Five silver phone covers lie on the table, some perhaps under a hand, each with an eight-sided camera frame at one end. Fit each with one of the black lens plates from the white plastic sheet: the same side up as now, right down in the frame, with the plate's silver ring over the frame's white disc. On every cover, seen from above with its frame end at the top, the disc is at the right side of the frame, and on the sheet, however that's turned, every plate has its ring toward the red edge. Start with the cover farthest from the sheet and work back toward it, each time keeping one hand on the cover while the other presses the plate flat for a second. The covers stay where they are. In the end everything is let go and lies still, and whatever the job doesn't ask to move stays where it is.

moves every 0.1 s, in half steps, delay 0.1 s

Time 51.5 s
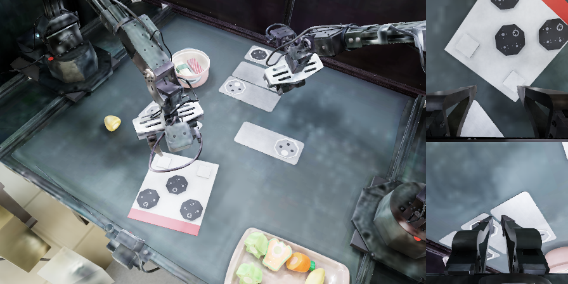C553 R543662414486594531409501457010 L475661362506599487592499539057

R477496495509478507500 L464486412504532499500
R480498495509482507500 L464488414504532499500
R482502495507482507500 L467490421504532499500
R484504496507482507500 L471492431504532499500
R488504498507484507500 L478492442504528499500
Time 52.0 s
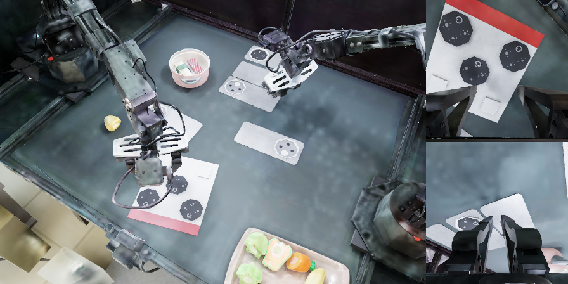C553 R539663413477592533418501442010 L467662347502600491599499517057

R494502499505490507500 L484490455502520498500
R496504499503490507500 L489492462502520498500
R500504502503490507500 L491494466502522498500
R502506502503492507500 L490494468502522498500
R504506503501494504500 L490492470500520498500
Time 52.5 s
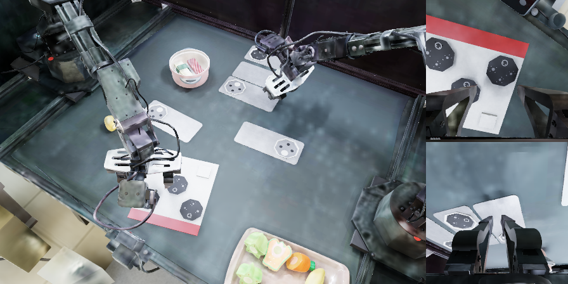C553 R537664413470589534427501432010 L465665341500600496600500500057

R504506503501496504500 L492490473498516498500
R504508501 L493492477501522496500
R504510501499498504500 L495494479505530497500
R502508500 L495492481503526496500
R504510499 L494490483500518498500
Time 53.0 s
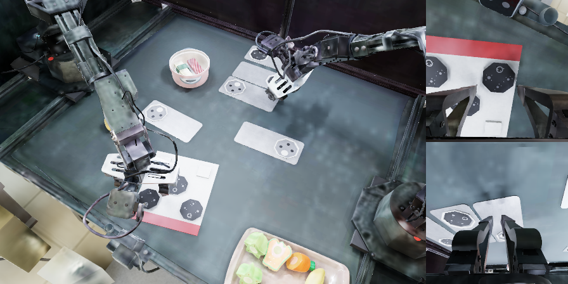C553 R537664413466588534431501428010 L464667339500600500599500484057

R504508499 L498488486498512498500
R504508499 L500486486498508498500
R504508499 L500484486496504497500
R504506501 L498482486
R502504500 L498482486
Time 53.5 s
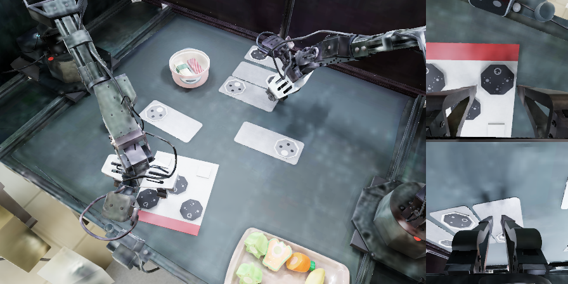C553 R537665413466588533430500429010 L464668338500600501598500478057

L498482486
L498482486
L498484486
L497484490
L499488494
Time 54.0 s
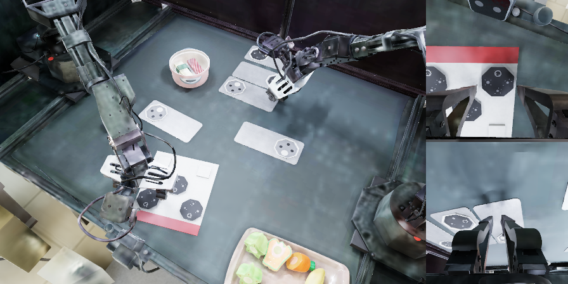C553 R538665413466588533430499429010 L464667337501600500597499478057

L501490496
L501490496
L500492498
L500494498
hold
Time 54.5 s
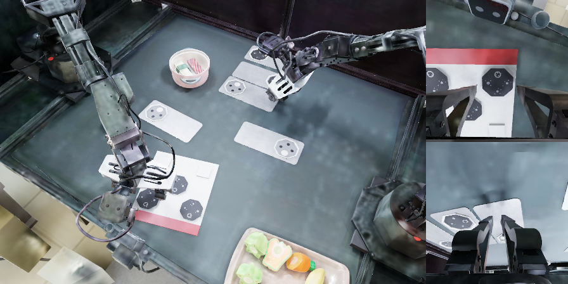C553 R538665413466588533430499429010 L463666337501600500597499477057

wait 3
L498506500
L498512500
L498518500
L498522502
L497522506
L495524507
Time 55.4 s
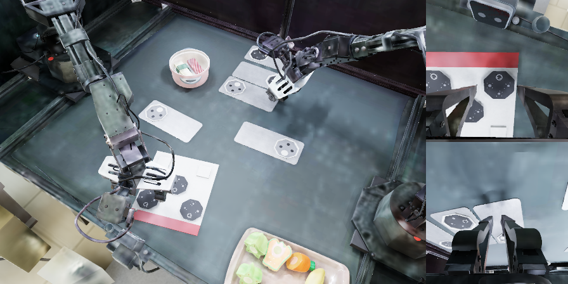C553 R538665413466588533430499429010 L464666335502600498597497477057

L495528509
L494528511506500503500
L494526511506500503500
L492526513506500503500
L492526511506500503500
L492526513508500503500
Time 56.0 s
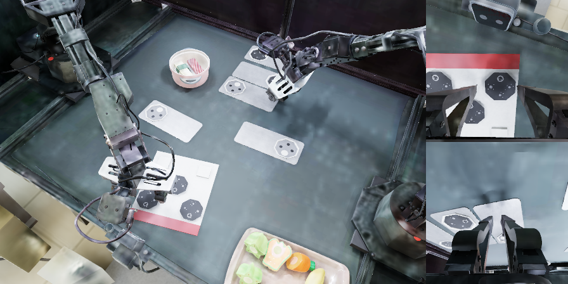C553 R538665413466588533430499429010 L464666335503600497597497477057

L495520509
L495514507
L497508504
L500504502
hold
